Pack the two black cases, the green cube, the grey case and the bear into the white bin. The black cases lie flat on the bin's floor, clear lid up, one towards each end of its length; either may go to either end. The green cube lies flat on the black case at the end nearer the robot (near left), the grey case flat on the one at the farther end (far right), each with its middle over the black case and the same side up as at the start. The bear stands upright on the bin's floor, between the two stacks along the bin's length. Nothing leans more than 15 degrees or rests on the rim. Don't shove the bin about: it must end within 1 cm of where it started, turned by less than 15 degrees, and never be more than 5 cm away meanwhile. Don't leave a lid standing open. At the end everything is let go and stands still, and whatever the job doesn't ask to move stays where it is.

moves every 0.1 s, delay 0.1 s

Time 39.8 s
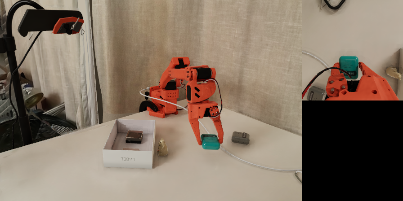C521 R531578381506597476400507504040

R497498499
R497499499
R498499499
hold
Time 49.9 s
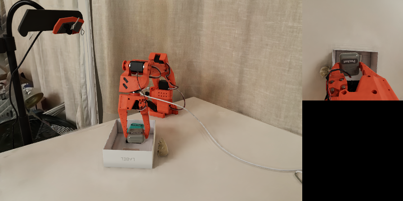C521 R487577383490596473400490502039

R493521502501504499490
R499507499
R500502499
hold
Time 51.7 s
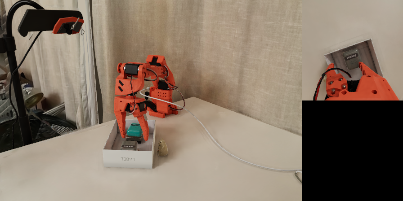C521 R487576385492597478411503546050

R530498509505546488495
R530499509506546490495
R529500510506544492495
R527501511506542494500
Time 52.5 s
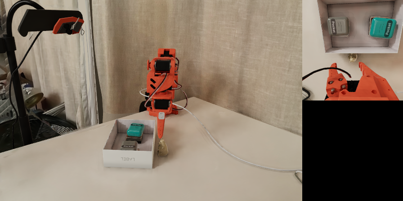C521 R505576391499600495509505599045

R503499500
R503499500
R503499500
R503500501
R502500501
hold
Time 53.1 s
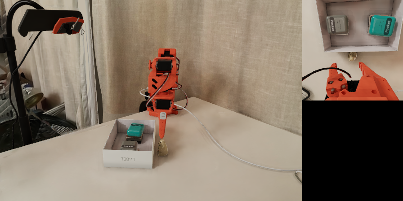C521 R506576391500600495509505599045

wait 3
R500508500
R500516499501500500500
R500525500503500500500
R500530501504500500500
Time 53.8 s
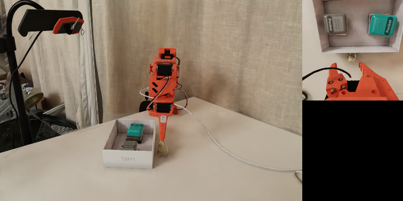C521 R506579391500600496508504600045

R500526502504500500500
R500518501
R500510497501500500493
R500504495501500500493
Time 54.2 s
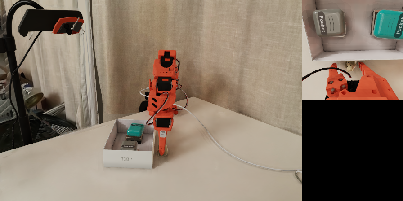C521 R506588391500600499508501600044

R500500495500500500487
R500501499501500500487
R500501500500500500487
R500501500500500500487
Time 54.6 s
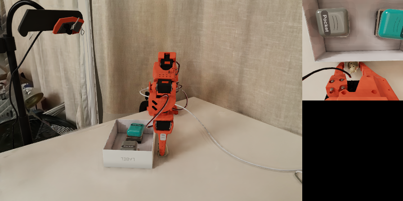C521 R506588389500600499508501600028

R500502500500500500487
R500501500500500500487
R500500500500500500493
R500500500500500500493
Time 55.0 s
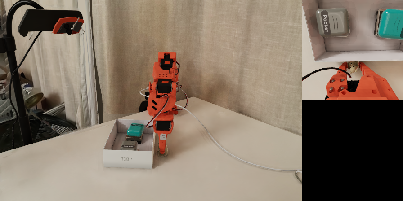C521 R506588389500600499508501600023

R500489499499500500493
R500477499
R500473499495500500490
R500473498491500501490
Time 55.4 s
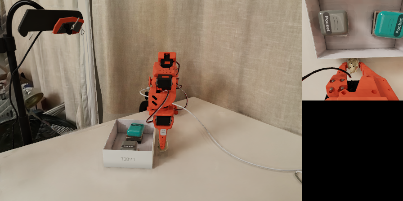C521 R506583390500600499508501600023

R500483500495500500490
R500496501
hold
hold
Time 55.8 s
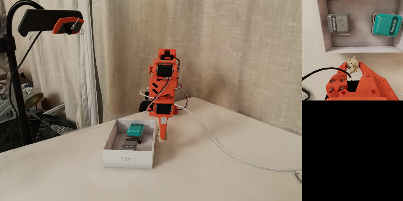C521 R506578389499600493508507599023

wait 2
R499488500495500500490
R499477499491500501490
R491471499489514500490
R483469501489528498490
R477479502491539496490
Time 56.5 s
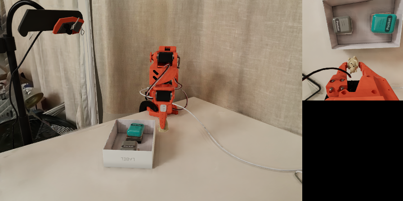C521 R505569389498598482520518596023

R474492504495545493490
R473499506498546492490
R474500507498546492490
R474503508498547492490
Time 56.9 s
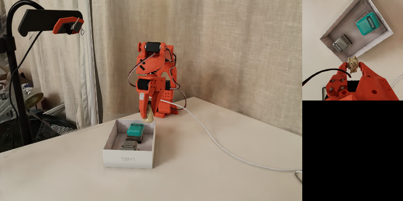C521 R495565391495597477575519563023

R474505509499547492490
R481526508507535492490
R488548507515522492490
R493549505515511493490
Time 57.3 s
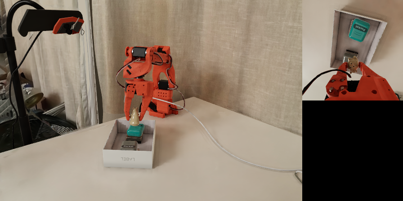C521 R488572394495599486599507514023

R495541503511504495490
R497528502506502497490
R497518503503502499490
R497507501
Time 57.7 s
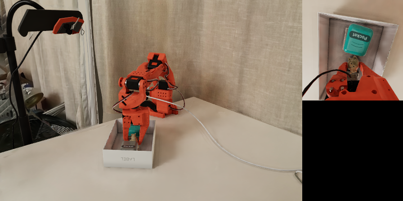C521 R487587395500600501600500509023

R498504502
R497503502
R497503502
R498504502
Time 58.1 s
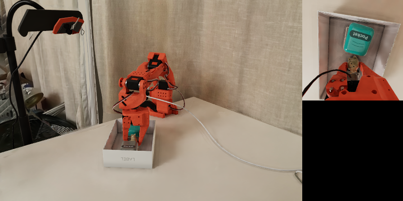C521 R487587394500600499600500509023

R497504502
R498503502
R498503502
R498503501
R499503502
R499502502
R500502502
R500502502
R500502501
R500501501501500500514
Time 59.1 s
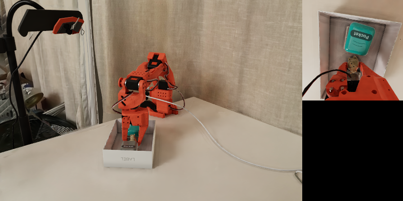C521 R486587394499600499600501508023

R500501502501500500511
R500500501500500500508
R501493495497499501500
R501494496
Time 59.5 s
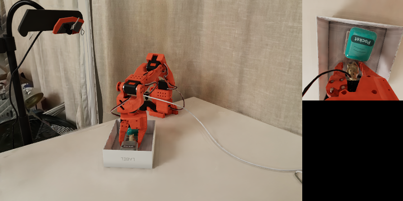C521 R486590396501600503600498506033

R501495497
R503487496497498501500
R505479496496497501500
R504464497492498503500
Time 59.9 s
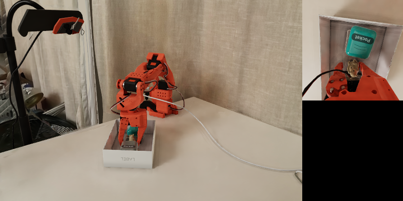C521 R486587395500600500600500507033

R503452498488499505500
R513452504487495505515
R525459513489491504515
R528477518497490501522
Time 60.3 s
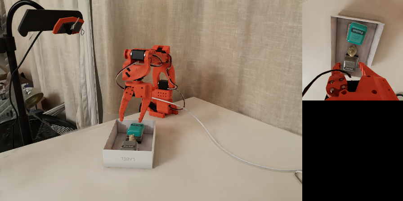C521 R489569396494598483599508511041

R524491518503491499514
R514499511503495499508
R505498503
R502499500
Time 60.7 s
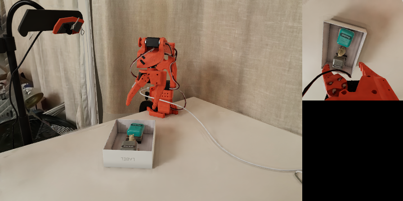C521 R496564401496598483598508519058

R502499500
R502500500
R502500500
hold
hold
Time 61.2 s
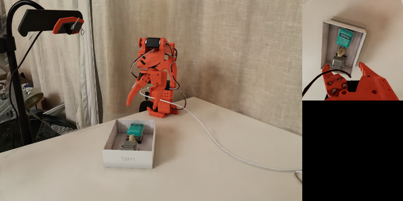C521 R496564401496599483598508520058

hold
hold
hold
hold
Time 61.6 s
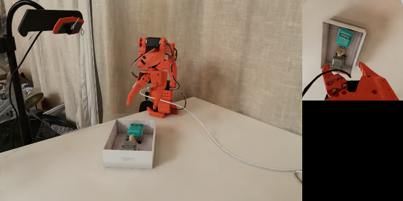C521 R497564401496598483598508520058

hold
hold
hold
hold
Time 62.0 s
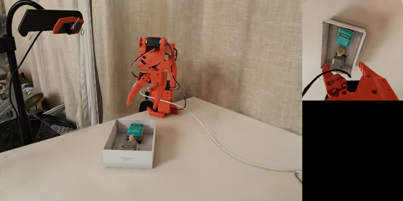C521 R497564401496598483598508520058

hold
hold
hold
hold
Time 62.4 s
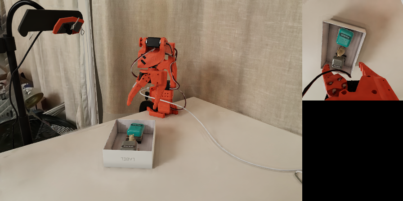C521 R497564401496598483598508520058

done
